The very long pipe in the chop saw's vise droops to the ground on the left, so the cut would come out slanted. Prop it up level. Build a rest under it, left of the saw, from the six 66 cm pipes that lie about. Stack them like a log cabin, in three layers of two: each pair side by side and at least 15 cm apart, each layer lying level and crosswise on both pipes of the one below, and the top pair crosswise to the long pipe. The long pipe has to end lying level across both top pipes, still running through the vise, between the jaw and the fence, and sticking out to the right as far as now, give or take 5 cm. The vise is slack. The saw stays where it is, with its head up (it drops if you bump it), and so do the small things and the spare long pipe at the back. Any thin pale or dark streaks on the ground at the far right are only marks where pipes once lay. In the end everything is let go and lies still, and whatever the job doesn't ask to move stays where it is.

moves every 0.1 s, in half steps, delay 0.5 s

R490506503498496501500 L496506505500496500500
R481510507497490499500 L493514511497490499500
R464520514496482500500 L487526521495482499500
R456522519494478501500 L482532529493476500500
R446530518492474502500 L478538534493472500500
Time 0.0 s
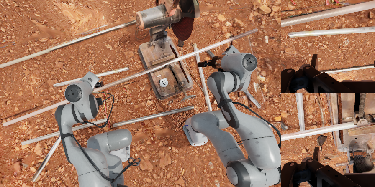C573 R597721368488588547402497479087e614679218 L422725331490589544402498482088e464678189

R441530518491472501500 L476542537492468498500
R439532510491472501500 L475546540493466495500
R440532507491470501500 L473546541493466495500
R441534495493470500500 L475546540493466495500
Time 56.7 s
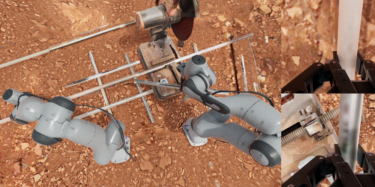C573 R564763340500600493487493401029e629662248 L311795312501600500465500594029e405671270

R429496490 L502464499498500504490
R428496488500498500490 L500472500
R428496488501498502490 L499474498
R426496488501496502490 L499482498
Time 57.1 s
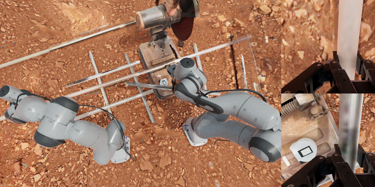C573 R550763337500600494489494401029e626659255 L311785312496600499465500594029e410667268

R426496488 L499488498
R427496487 L497490499
R428496488500498500490 L497490499
R429496486 L497492499
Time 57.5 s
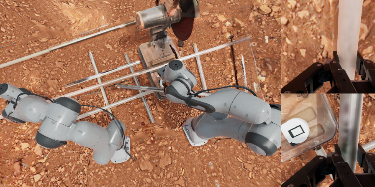C573 R536763334500600494491494401029e619655262 L311780312495600498465500594029e412665267

R426496485498500501490 L499492498
R427498482 L499492498
R429498481498500501490 L497494499
R431498478497500499490 L497496499
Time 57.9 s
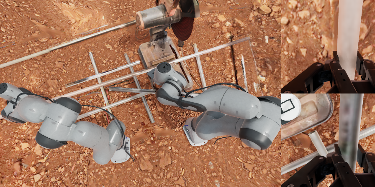C573 R521764330500600495494495400029e611653268 L311780312495600498465500594029e413664267

R432498475 L497496499
R436504470496502500490 L497496499
R439506464497504502490 L497496499
R449516460495506503490
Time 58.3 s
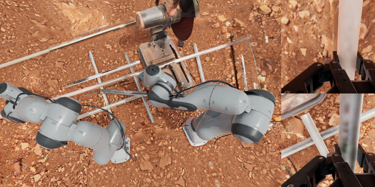C573 R507764326500600494494494400029e602652274 L311779312495600498465500594029e413664267

R455524459497506502490
R471536466496506500490
R479536475496504500490
R486528485497504502490
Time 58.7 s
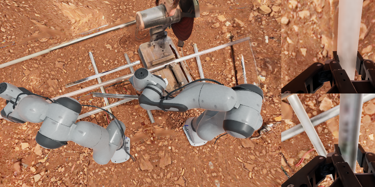C573 R494766319500600491493491401029e594652279 L311779312495600498465500594029e413664267

R490522492
R493520495499502503490
R495520499
R494516501498502501490
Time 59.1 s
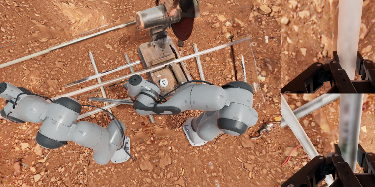C573 R488773312500599488489488401029e588653281 L311779312495600498465500594029e413664267

R496510500
R496508500
R494508501498502501490
R494512501
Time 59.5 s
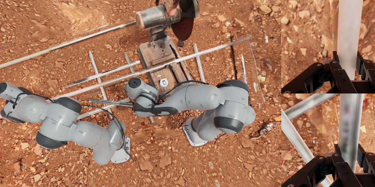C573 R487778310499599487488487402029e585653283 L311779312495600498465500594029e413664267

R495508503
R495500503
R498494504
R498494504
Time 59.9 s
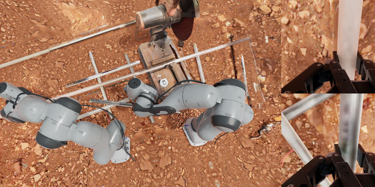C573 R487781310499599486487486402029e583654284 L311779312495600498465500594029e413664267

R499494503
R499494503
R499494503
R499494503
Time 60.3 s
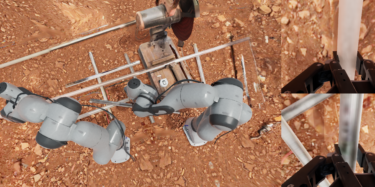C573 R486783310499599485487485402029e582654285 L311779312495600498465500594029e413664267

R499494503
R498496501
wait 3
R496514505
R493532508498504501490
R489548520498508501490
R485550530501512502490
R478536538504514500490
R476528542506516499490
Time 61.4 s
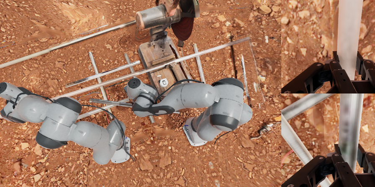C573 R486783310499599485487485402029e581655286 L311779312495600498465500594029e413664267

R478518545506518499490
R482514548504518500490
R485508546504518500490
R487506545503516498490
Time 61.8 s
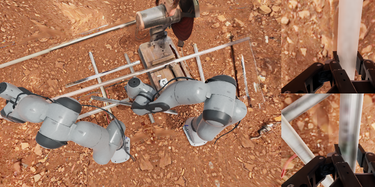C573 R484792315497599486479485403029e575657291 L311779312495600498465500594029e413664267

R488508544503516498490
R490508543503516498490
R495508542503518498490
R498506540503518498490
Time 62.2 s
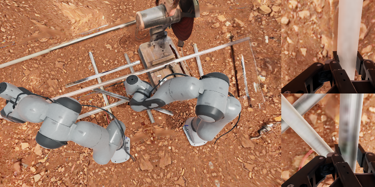C573 R480794325496599489466488407029e571660295 L311779312495600498465500594029e413664267

R500506539503516498490
R499506538502516499490
R504506535502518499490
R509506532503520498490
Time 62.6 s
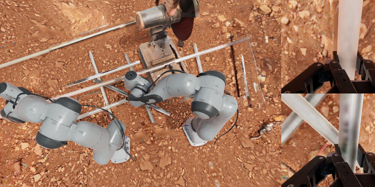C573 R478796334496600491455490411029e568662298 L311779312495600498465500594029e413664267

R513506530503520498490
R512506528503518498490
R515508526503518498490
R519506524503520498490
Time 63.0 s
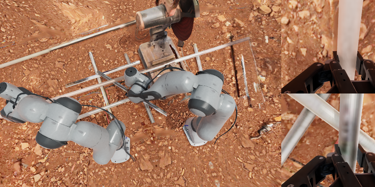C573 R478797342496600493443492418029e567663300 L311779312495600498465500594029e413664267

R522506522503520498490
R525504520502518499490
R528502521503518498490
R529502518503520498490
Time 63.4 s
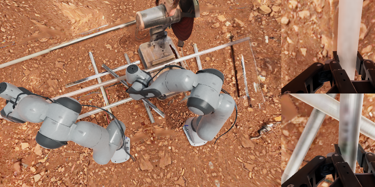C573 R482797347497600495432494427029e567663301 L311779312495600498465500594029e413664267

R531504517503518498490
R533504518502518499490
R534502519502518499490
R534502519502518499490
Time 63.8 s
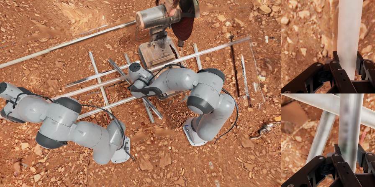C573 R486798352497600497422496438029e567663302 L311779312495600498465500594029e413664267

R533504520502516499490
R531504521502516499490
R521502516503510501490
R514500513503506501490
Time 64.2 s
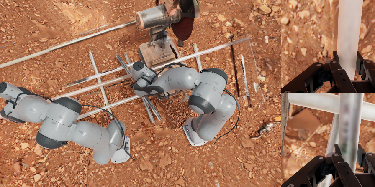C573 R493799356499600498414498449029e569662302 L311779312495600498465500594029e413664267

R513500511502506499490
R516502516501508497490
R513502514
R507506508502504499490
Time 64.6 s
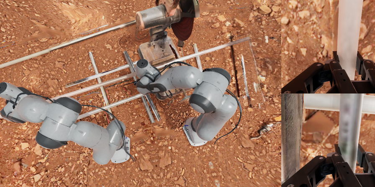C573 R499800360499600499409499459029e571661302 L311779312495600498465500594029e413664267

R505510509
R506512510502502499490
R504510507
R500508504
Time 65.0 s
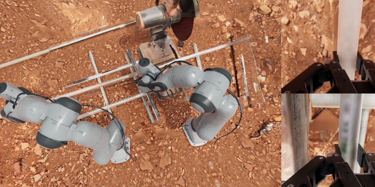C573 R501800363500600499407499463029e571661302 L311779312495600498465500594029e413664267

R499504503
hold
R498502501502500499521
R498502501502500499521
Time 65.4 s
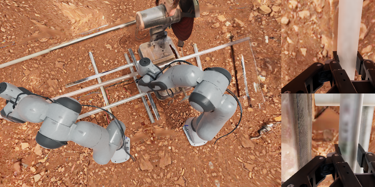C573 R502801364500600499407500464029e571662303 L311779312495600498465500594029e413664267

R500502500502500499521
R504506500500500500514
R506508499
R503506498
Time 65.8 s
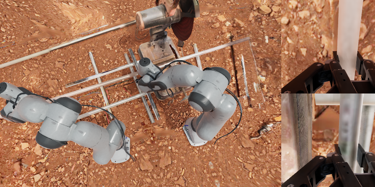C573 R502802364500600499407500464029e571662303 L311779312495600498465500594029e413664267

R502506496
R502508496
R504508495
R504508495
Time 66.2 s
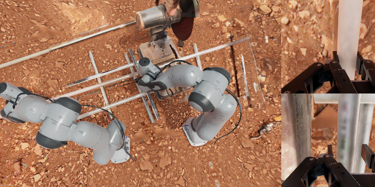C573 R502801364500600500407500464050e571662303 L311779312495600498465500594029e413664267

R502508496
R502508496
R502508496
R502508496
R502508496
R502508496
R502506499
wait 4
R500482500
R500464500
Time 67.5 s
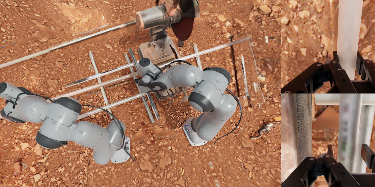C573 R502802364500600500407500464050e571662303 L311779312495600498465500594029e413664267

R500446493
R502442487
R504438472501502497500
R509432460
R524428454501504497500
R537430460
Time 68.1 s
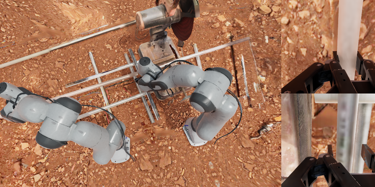C573 R502796364499600500407499464050e574660301 L311779312495600498465500594029e413664267

R549444469501504497500
R552452474
R561462481502504499500
R564464486
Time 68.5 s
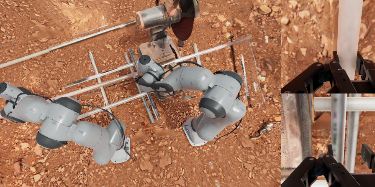C573 R503782357500600500406500466050e582656294 L311779312495600498465500594029e413664267

R570470489500504500506
R569474492499504498506
R571480495500504500508
R571480495
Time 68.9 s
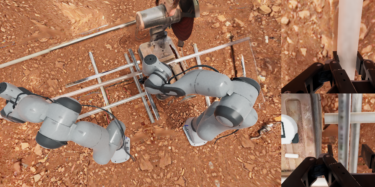C573 R512772352501600500405500468050e595652285 L311779312495600498465500594029e413664267

R573484499500502500505
R574484501500504500500
R572488504500504500506
R573490506
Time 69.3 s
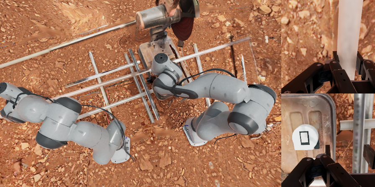C573 R526766351500600500404500471056e607652277 L311779312495600498465500594029e413664267

R572490509502502499506
R572490512500504500500
R572492512
R572494516500502500500
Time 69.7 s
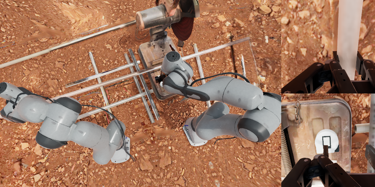C573 R540763351499600500404499473061e617653270 L311779312495600498465500594029e413664267

R571496519502504499500
R568496518
R568498518499504498500
R569500520
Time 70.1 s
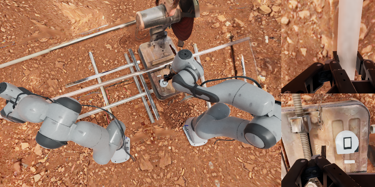C573 R555761354499600499403499475067e623656263 L311779312495600498465500594029e413664267

R569500522500502500500
R569500522500504500500
R568504521
R566506522500502500500
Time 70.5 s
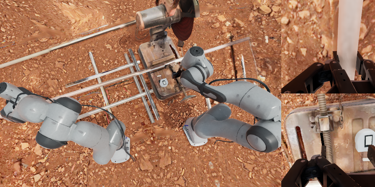C573 R569760358499600500402499478067e626658259 L311779312495600498465500594029e413664267

R565510524500504500500
R566514529
R565520527499502498500
R562522526499504498500
